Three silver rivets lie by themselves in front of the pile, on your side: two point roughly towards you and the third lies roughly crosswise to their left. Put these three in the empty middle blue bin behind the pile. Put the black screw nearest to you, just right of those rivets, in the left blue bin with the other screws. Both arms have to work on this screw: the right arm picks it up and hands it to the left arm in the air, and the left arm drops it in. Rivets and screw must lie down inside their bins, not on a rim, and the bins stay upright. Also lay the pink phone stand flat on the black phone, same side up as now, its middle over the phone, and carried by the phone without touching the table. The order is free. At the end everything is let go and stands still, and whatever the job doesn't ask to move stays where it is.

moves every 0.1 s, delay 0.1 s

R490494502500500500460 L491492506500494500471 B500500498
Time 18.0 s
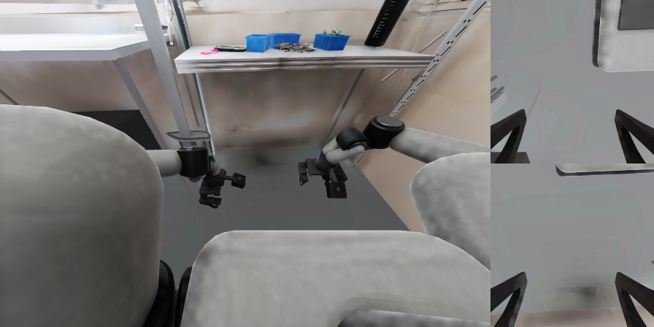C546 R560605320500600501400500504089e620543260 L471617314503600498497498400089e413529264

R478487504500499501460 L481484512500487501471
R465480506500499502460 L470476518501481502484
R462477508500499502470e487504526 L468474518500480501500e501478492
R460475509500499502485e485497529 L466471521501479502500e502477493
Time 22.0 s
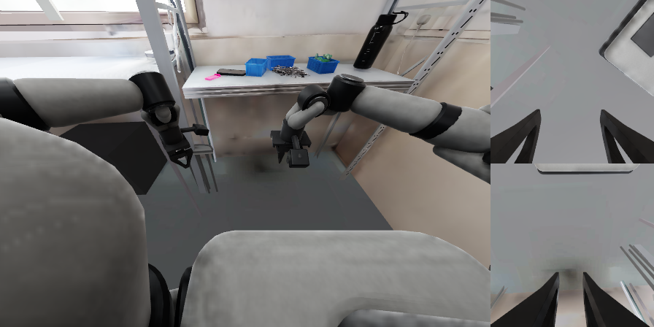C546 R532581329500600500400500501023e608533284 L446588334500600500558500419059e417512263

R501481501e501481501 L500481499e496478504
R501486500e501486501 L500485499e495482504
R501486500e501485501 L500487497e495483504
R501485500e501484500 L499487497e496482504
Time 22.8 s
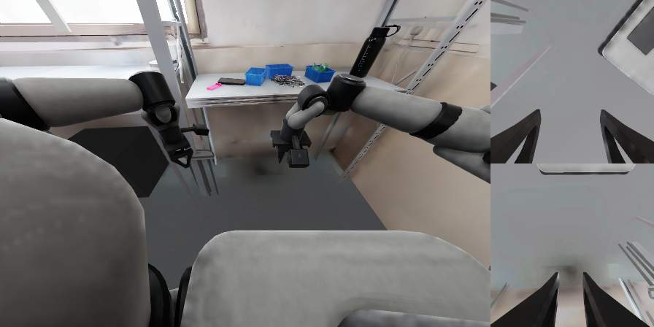C546 R531580329500600500400500501023e607532283 L445586334501600500558500418059e417511263

R500480501e501480501 L500480498e496477504
R501486500e501486501 L500486498e495483504
R501486500e501486500 L499487497e496483504
R501485500e501484500 L500487496e496482503
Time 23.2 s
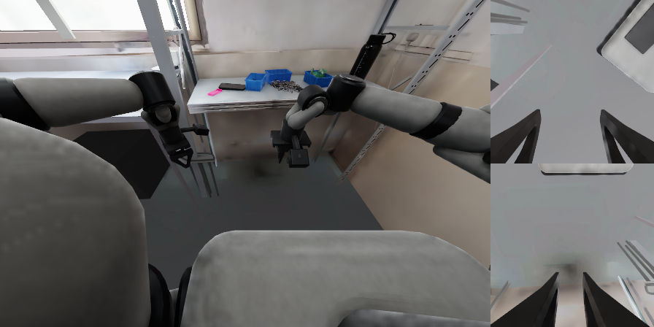C546 R528582331500600500400500501023e604533285 L442588336501600500558500419059e414512264

R501482500e501481501 L500481498e496478504
R501486501e501486501 L500485499e495482504
R501486501e501485501 L499487497e496483504
R501485500e501484500 L499487497e496482504
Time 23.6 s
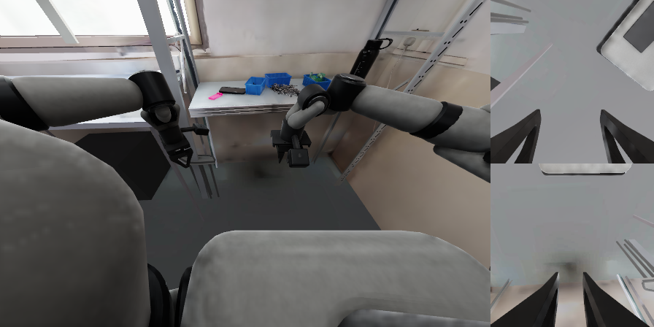C546 R528580333500600500400500501023e605532288 L443586339500600500558500419059e414511267

R501481501e501481500 L500482499e495478504
R501486500e501486501 L500486499e495482505
R501486500e501485500 L500486497e495482504
R502486500e501484500 L500486497e495482504
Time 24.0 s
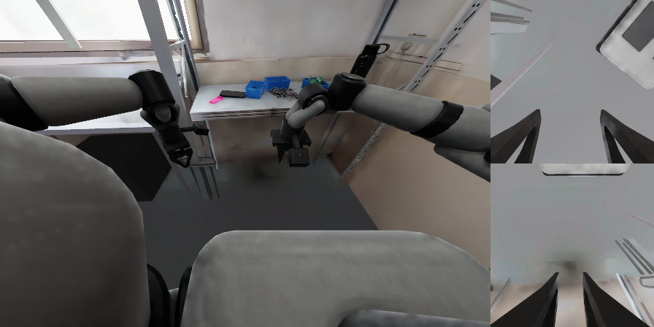C546 R531580332500600500400500500023e607532287 L445586337500600500559500419059e417511265

R501481500e501480500 L499482497e496478503
R500479501e501480501 L500480499e496477503
R500486500e501486501 L500487498e495483504
R501486500e501485500 L499487497e496483503
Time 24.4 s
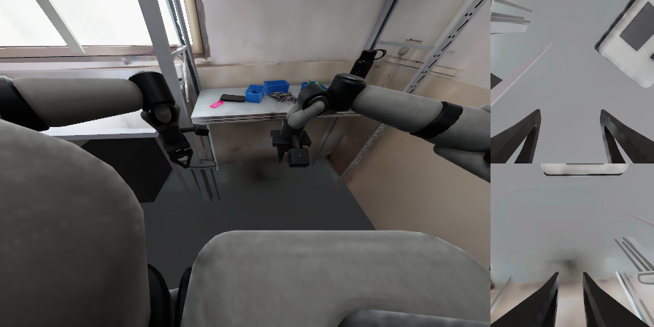C546 R533580328500600500400500502023e609532282 L447586335501600500557500418059e418511263

R502485500e501484500 L499486497e496481503
R501481500e501481500 L500481499e495478504
R501486500e501486501 L500485500e495483504
R501486500e501485501 L499487497e495483504
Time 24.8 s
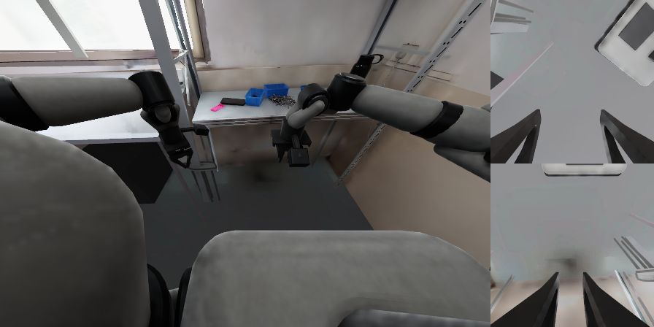C546 R534580333500600500400500501023e610532287 L448586338501600500558500418059e420511266

R501485500e500484501 L499487496e496482503
R501480500e500480501 L499482497e496478503
R500479501e500479501 L499478500e496476503
R501479500e501478501 L499478499e496475504
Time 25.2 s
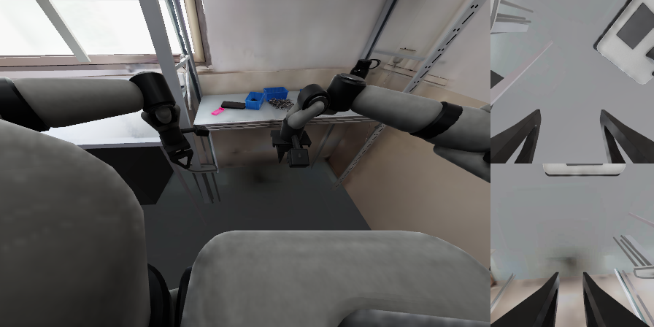C547 R526579330500600500400500502023e601531284 L440586337501600500557499418059e410510266

R501479500e501478500 L499480497e496476503
R501480501e501480501 L499480499e495477504
R501486501e501486501 L500486499e495483504
R501486500e501485501 L499487497e496483503
